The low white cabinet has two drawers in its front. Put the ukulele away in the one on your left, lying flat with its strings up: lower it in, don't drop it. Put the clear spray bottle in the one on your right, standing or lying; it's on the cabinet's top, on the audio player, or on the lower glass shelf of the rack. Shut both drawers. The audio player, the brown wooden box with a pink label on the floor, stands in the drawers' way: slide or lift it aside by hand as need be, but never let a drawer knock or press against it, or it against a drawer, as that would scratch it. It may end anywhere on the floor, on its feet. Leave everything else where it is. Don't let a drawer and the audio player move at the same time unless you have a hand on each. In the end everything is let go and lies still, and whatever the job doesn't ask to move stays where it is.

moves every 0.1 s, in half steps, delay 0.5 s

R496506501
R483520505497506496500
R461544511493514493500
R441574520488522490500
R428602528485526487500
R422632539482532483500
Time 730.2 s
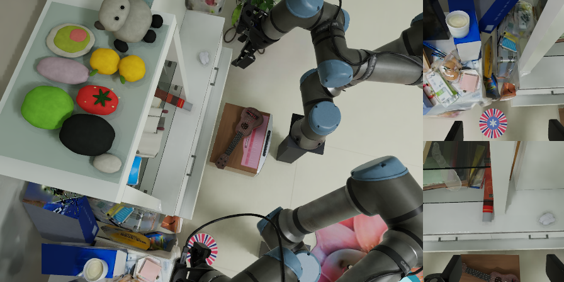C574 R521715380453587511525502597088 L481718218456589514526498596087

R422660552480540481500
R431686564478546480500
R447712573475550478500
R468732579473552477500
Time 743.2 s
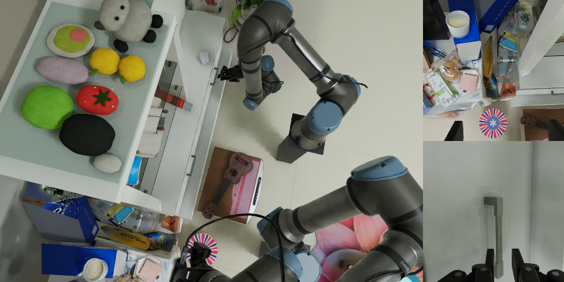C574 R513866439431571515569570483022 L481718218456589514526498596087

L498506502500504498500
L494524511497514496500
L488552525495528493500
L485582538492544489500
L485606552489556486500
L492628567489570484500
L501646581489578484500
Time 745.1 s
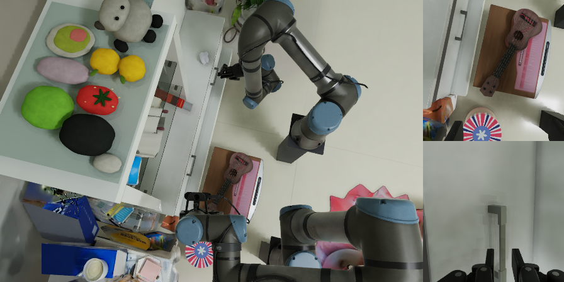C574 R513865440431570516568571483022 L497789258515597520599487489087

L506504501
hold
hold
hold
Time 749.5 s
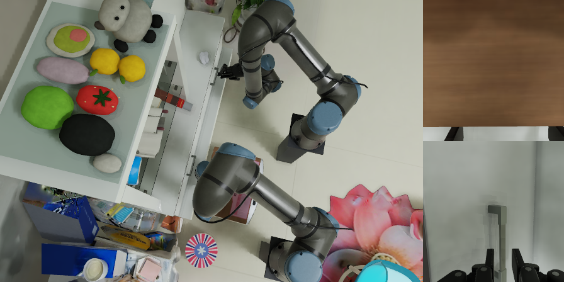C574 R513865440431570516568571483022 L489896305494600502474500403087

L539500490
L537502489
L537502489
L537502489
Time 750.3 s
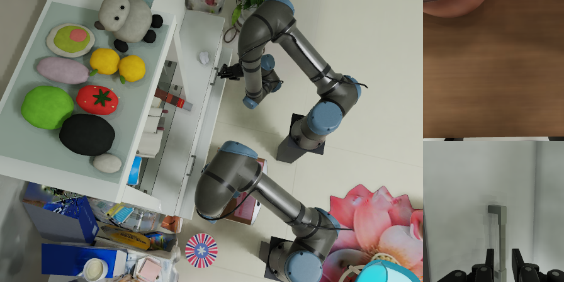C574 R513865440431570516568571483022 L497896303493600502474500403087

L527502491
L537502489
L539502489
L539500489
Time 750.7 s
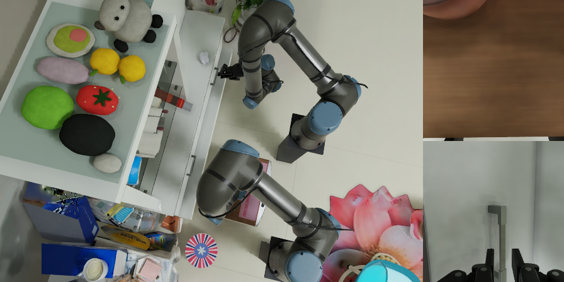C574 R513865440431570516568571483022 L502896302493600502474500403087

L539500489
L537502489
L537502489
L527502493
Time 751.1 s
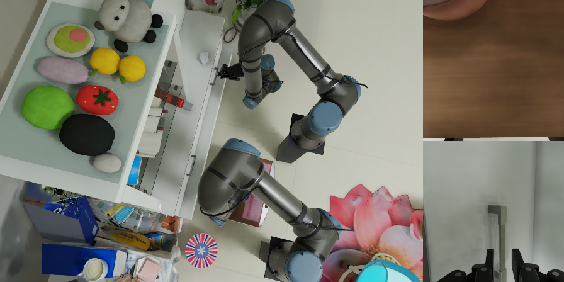C574 R513865440431570516568571483022 L507896301493600502474500403087

L527502493
L527502493
L537502489
L539500489
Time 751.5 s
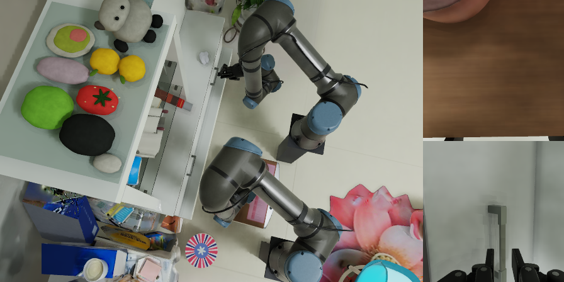C574 R513865440431570516568571483022 L513896299493600502474500403087

L539500489
L539500489
L537502489
L537502489
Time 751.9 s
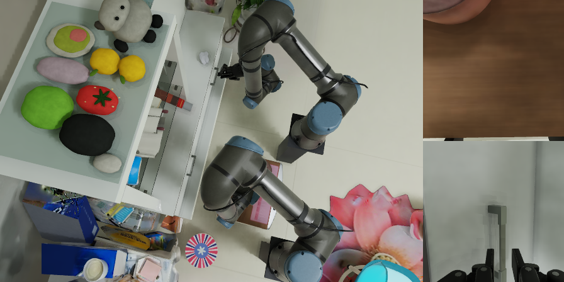C574 R513865440431570516568571483022 L517896298493600502474500403087

L527502491
L521502492
L515500495
L506496497
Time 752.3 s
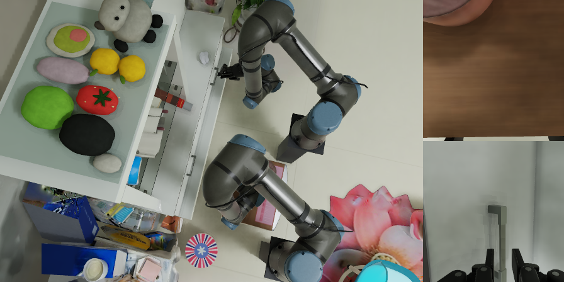C574 R513865440431570516568571483022 L523896296493600502474500403087

L496490501
L490480502500500500460
L493470503500500502460
L496464501500500500460
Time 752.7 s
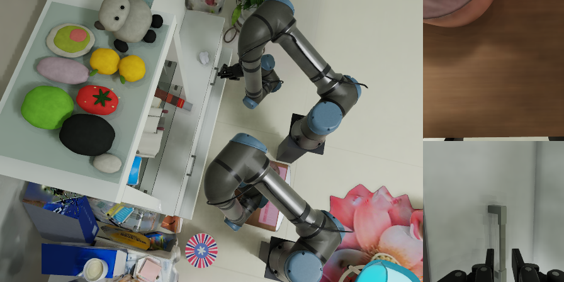C574 R513865440431570516568571483022 L527896295493600502474500403087

L498464500500500500460
L498464500500500500464
L498464500500500502475
L496464501500500500484
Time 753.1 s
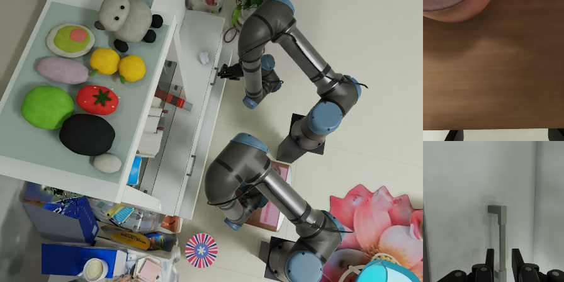C574 R513865440431570516568571483022 L527894295494600501474500403080

L498466500
L498478500
L498490500
hold
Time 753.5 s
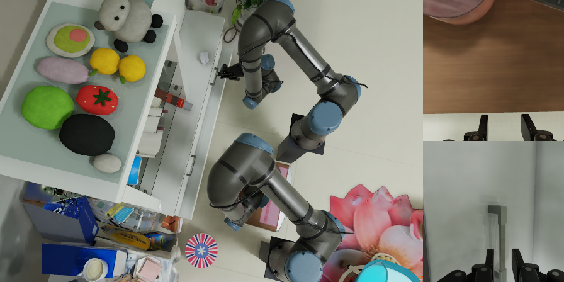C574 R513865440431570516568571483022 L527888295494600501474500403030

hold
L496498501500498502500
L491498504501492504500
L481496508503484507500
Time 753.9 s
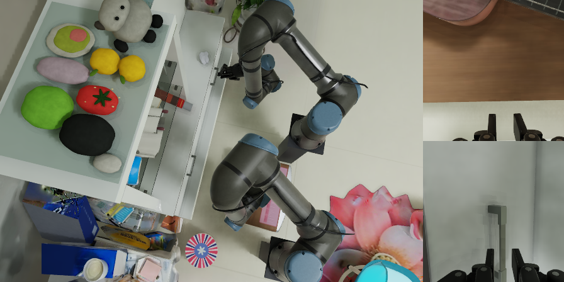C574 R513865440431570516568571483022 L526884295494600501474500403022

L472498514506478509500
L465498517507472513500
L457496520509464515500
L451492522512458518500
L446490525514454520500
L442488525516450521500
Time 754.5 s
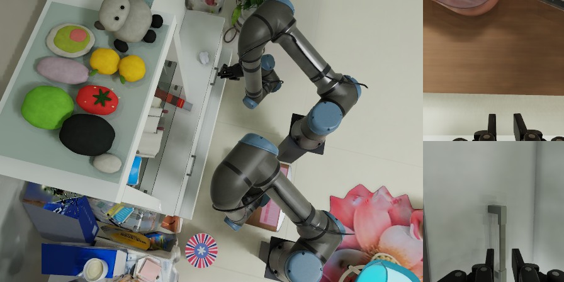C574 R513865440431570516568571483022 L524883296491600502480500402022

L440486528520446521500
L440482528524444520500
L441480530528444521500
L443476529530444521500
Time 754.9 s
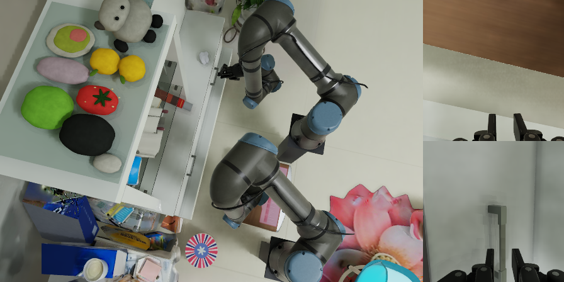C574 R513865440431570516568571483022 L516882300480598505503506400022

L444476527534444520500
L446472527536446520500
L450472524536448520500
L455472521536450518500
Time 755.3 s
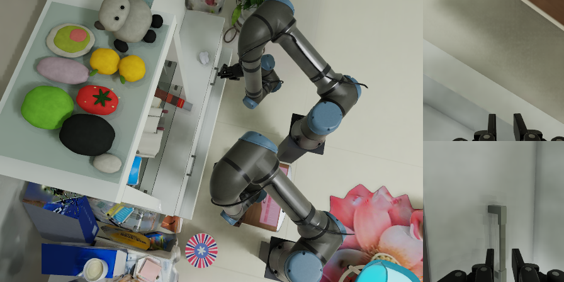C574 R513865440431570516568571483022 L505879305465593508534521408022

L461474518536454516500
L467474517535460514500
L470476514533466512500
L476478511531470510500
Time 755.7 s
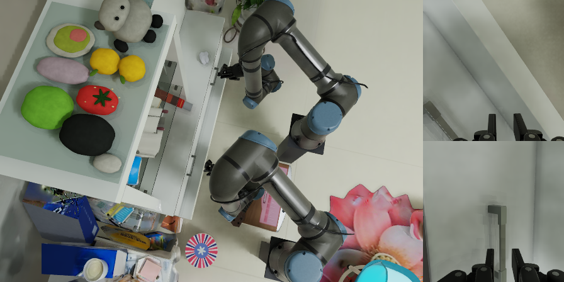C574 R513865440431570516568571483022 L494874310450586513558545432022

L481484508524476508500
L487488507517482505500
L493492503511490502500
L498496502504496501500
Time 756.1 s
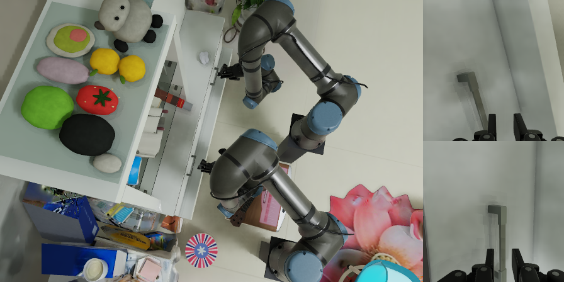C574 R513865440431570516568571483022 L486869313438577515568563462022

hold
hold
hold
hold
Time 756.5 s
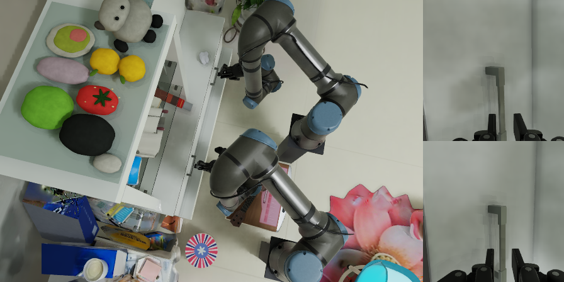C574 R513865440431570516568571483022 L483866315432571517569570482022

R492508502 L494512503
R484518503 L487520505
R478526504 L479528506
R480526502 L478526504
R486518501 L486518503
R490514502 L488512502
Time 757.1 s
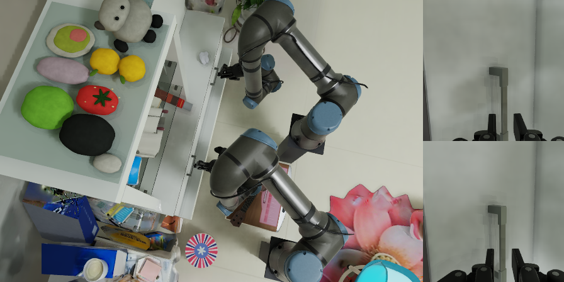C574 R513865440431570516568571483022 L483865315432571517569570483022

R491510504 L490512502
R491512504 L488512502
R492508502 L492510502
R496506501500500500478 L494504499500498500478
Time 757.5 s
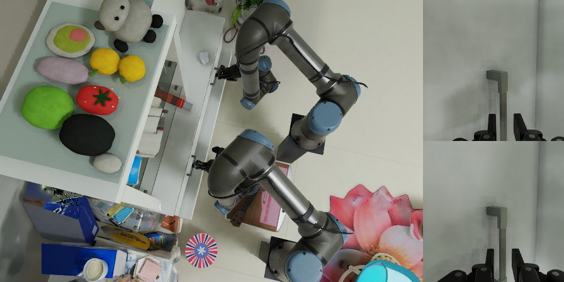C574 R509869441431570516568571483022 L480869316432571517569570483022

R498502500500500500478 L498504498500498500478
R500502500500500500479 L500502498500498500478
R502502500500500498491 L502502500500500500491
R502502500500500498491 L502502500500500500491
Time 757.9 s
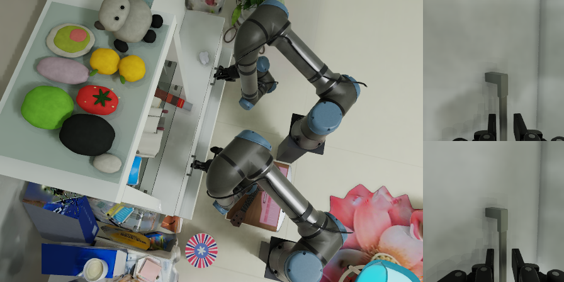C574 R508871441431570516568571483022 L478871317432571517569570483022

R502502500500500500491 L502502500500500500491
R510502498 L510502498
R517502495 L517502495
R527502493 L527502493
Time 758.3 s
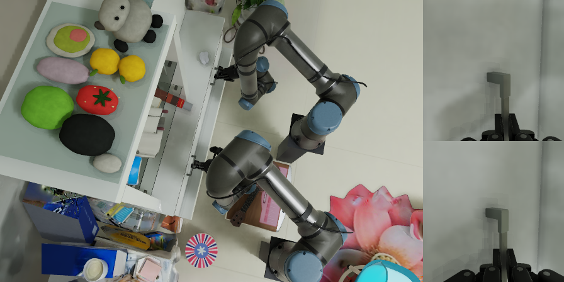C574 R507871442431570516568571483009 L477871317431571516569571484009

R531502492 L531502492
R533502492 L533502492
R533502492 L535502491
R535502491 L535502491
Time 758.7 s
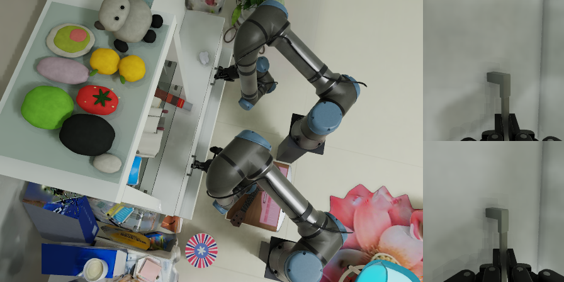C574 R508871441431570516568571484009 L478871317431571516569571484009

R535502491 L535502491
R533502492 L533502492
R531502492 L533502492
R533502492 L533502492
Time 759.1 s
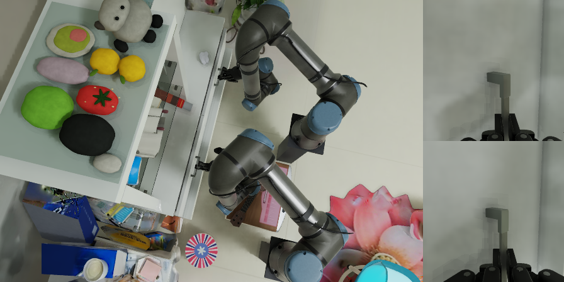C574 R513871440431570516568571484009 L483871315431571516569571484009

R535502491 L533502492
R535502491 L535502491
R533502492 L535502491
R533502492 L535502491
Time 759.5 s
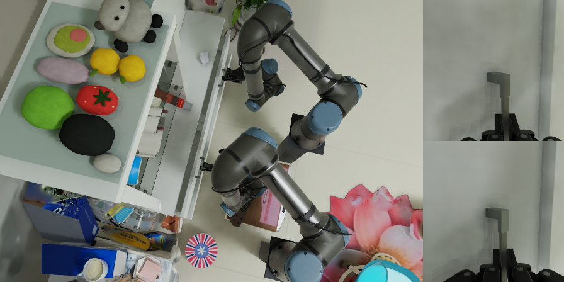C574 R518871439431570516568571484009 L489871314431571516569571484009

R533502492 L533502492
R533502492 L533502492
R533502492 L533502492
R533502492 L535502491
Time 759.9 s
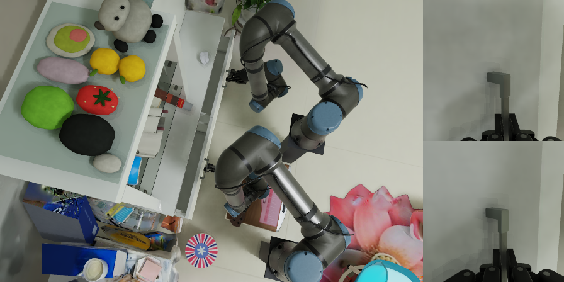C574 R524871437431570516568571484009 L494871313431570516569571484009

R535502491 L535502491
R535500491 L535502491
R535500491 L533502492
R531500492 L533502492
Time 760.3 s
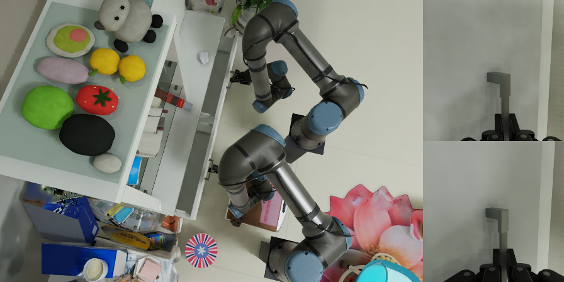C574 R529871436431570516568571484009 L500871311431570516569571484009

R531500492 L533502492
R531500492 L533502492
R533500492 L535502491
R533500492 L535502491
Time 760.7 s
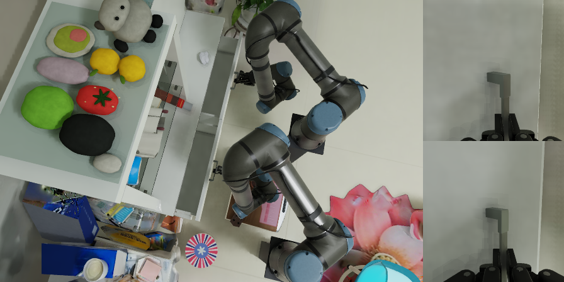C574 R535871435431570516568571484009 L506872310431570516569571484009

R533500492 L535502491
R533500492 L533502492
R531500492 L533502492
R533500492 L533502492
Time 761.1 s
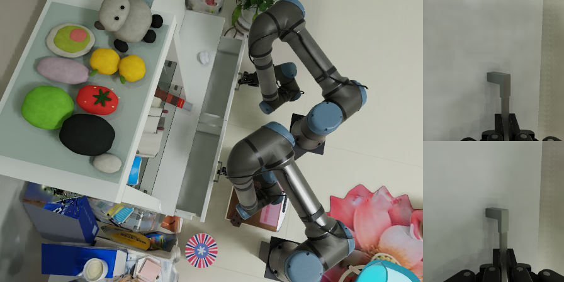C574 R541871433431570516568571483009 L511872308431570516569571484009

R533500492 L535502491
R533500492 L535502491
R531500492 L535502491
R533500492 L533502492
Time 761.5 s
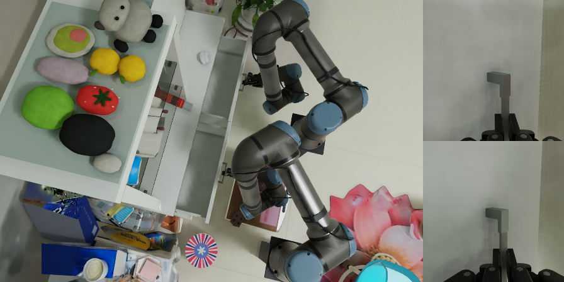C574 R546871432431570516568571483009 L517872307431570516569571484009

R533500492 L533502492
R531500492 L531502494
R519500494 L522502496
R515500495 L518502497
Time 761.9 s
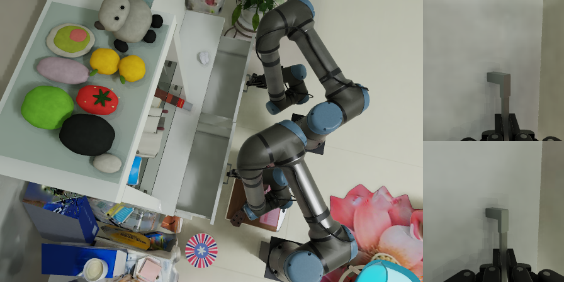C574 R552871431431570516568571483009 L523872306431570516569571484009

R513500495 L516502497
R511500496500500500517 L514502497500502498517
R506500497500500500517 L506502499500502498517
R502500500500500500517 L502502500500502498517
